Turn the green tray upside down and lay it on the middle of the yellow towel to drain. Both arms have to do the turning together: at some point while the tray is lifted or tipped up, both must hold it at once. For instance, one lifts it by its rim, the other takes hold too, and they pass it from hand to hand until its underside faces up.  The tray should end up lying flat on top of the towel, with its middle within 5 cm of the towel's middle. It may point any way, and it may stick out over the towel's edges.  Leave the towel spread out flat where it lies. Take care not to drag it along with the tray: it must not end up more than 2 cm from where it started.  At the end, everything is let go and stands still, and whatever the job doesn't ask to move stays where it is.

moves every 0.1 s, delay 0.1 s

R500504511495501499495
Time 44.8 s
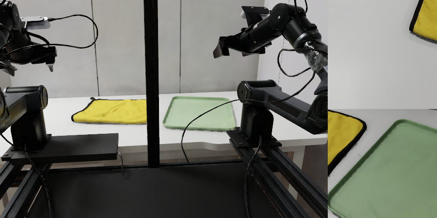C518 R548531479462547580591503542100 L405539460489567573598493521100

R500508523491502498495
R497514541484505496490
R494519554481507495492
R487525562479509493487
R488516546486506495490
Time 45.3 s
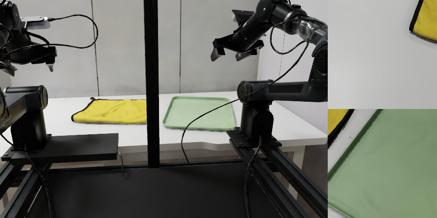C518 R545539493469568567593508536083 L405539460489567573598493521100

R482517551486509494500
R475524559484510492491
R466532565481512491491
R461538565483513490487
R458541562484513490491
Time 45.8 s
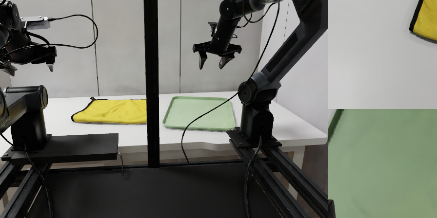C518 R535551515488587548598503519065 L405539460489567573598493521100

R457545557485514490488
R457547554486514490492
R458551548487515488488
R459554545487515487491
R464553538488514488489
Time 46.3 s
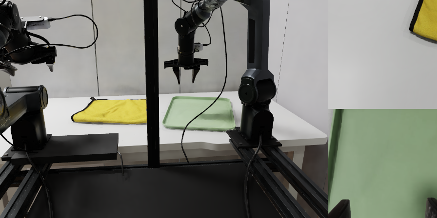C518 R516572538508595530600492499045 L405539460489567573598493521100

R468550533490513489493
R476540524492510491494
R482532516494509493500
R491518506496506495500
R497508501497503497500
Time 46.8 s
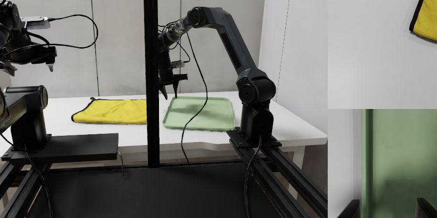C518 R505588549522596518597480487036 L405539460489567573598493521100

R500502497
R500500497
R500500497
R500500498
R500500498
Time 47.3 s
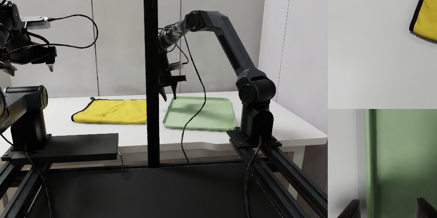C518 R505588549524596517597479486036 L405539460489567573598493521100

hold
hold
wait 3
R498505500
R496510499500500498500
R495517499500500498495
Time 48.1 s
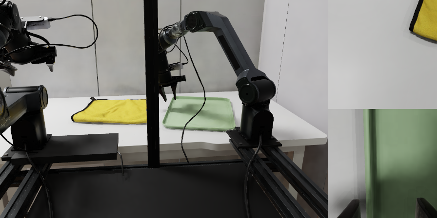C518 R505590548524596516597478487036 L405539460489567573598493521100

R495523499500500497495
R498522501501500498494
R499520503
R500514505
R500512505
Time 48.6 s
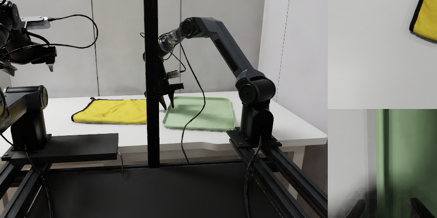C518 R504598547527595514596475486028 L405539460489567573598493521100

R501508504502499499471
R501505503501499499472
R502504502501499499487
R501504503501499500492
R500504503501499500492
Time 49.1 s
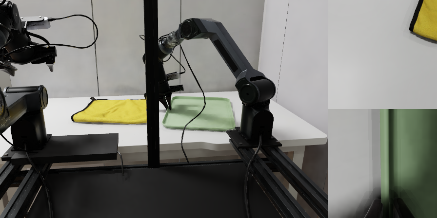C518 R504599547528595515596474487008 L405539460489567573598493521100

R500504503501499500492
R501504502
R501503502
R501503502
R501503502
R501503501
R500503501
R500503501
R500503501
R499502500
R499502500
R499502500
R499502500
R499502500
R499502500
R500490500500500503492 L501495505499502501500
R501477499501500505492 L501490510499505501500
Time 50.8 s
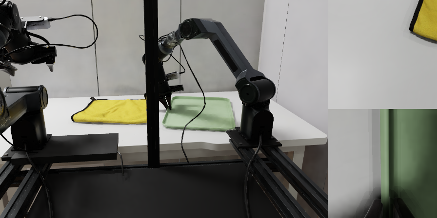C518 R504599547528595516596474487008 L405540460489567573598493521100

R503460497501500507492 L503482518498509502494
R504442497501501510492 L504474524499511503494
R503421494502502514492 L507468532499513505492
R502408490503502517492 L510464536499514505495
R497403484503504520493 L515463541499515506492
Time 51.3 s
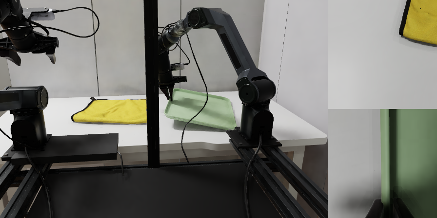C518 R505582547515597519598487487007 L407531469497571570600498507091

R491404478503506522494 L518463543499517507494
R478412477504509525494 L522466544499516508492
R470421478504511527495 L525468544499516509495
R462431481505512528495 L528473544499514508493
R457435485507512529495 L531477544499513508495
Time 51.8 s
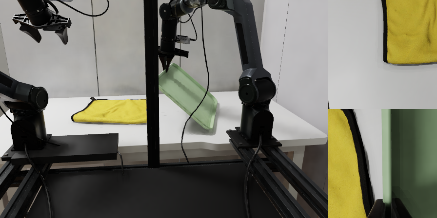C518 R497554542488596524595518475005 L415519486505575566598508483079

R452436490510511530495 L535484543499513507492
R450437492511511530495 L537488543499513508495
R450441494512511530495 L540492542499512508493
R450443495512511530495 L542494542499512508495
R452447498512510530495 L540497539499511508494
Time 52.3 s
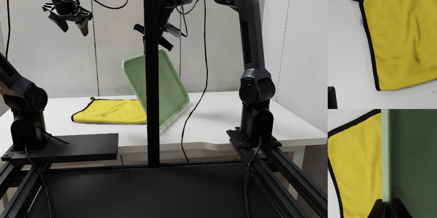C518 R477540541461583540577553465005 L430516503507579561592518465068

R455448501514509529495 L538499536500511507500
R462451503513507527495 L533498530501510506495
R466453504513505525495 L530498526501508506500
R474457504510503521495 L525498520501507505500
R480461503509502517495 L520498516501505504500
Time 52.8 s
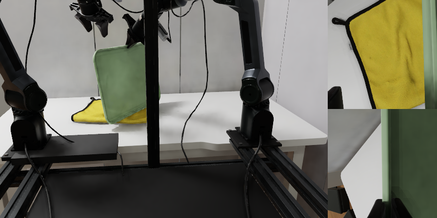C518 R462533543445563556555577468005 L443517515507581558585525454062

R488466500506501512495 L512498510501504502500
R494468498504501509495 L506498505
R497469497504500507495 L503498502
R498469497503500507495 L503497502
R498469497503500507495 L503497502
